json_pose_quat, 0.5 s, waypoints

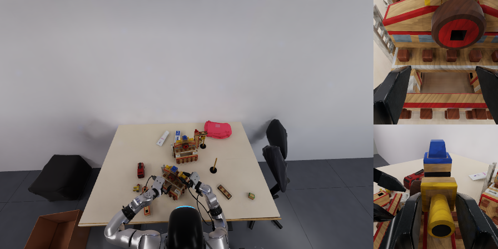R 331 25 164, 52 85 -2, 85 -52 0, 31. L 305 118 113, 73 -46 -50, -53 -85 0, 66. Camera -61 -8 1004, 70 1 -72, 2 -100 1
{"right": {"position": [0.331, 0.025, 0.164], "rotation": [0.344, -0.623, -0.348, -0.610], "gripper": 0.031}, "left": {"position": [0.305, 0.118, 0.113], "rotation": [0.139, 0.834, -0.239, 0.478], "gripper": 0.066}}

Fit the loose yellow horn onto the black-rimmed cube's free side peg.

{"right": {"position": [0.333, 0.029, 0.160], "rotation": [0.343, -0.624, -0.349, -0.609], "gripper": 0.000}, "left": {"position": [0.326, 0.107, 0.101], "rotation": [0.138, 0.833, -0.238, 0.480], "gripper": 0.067}}
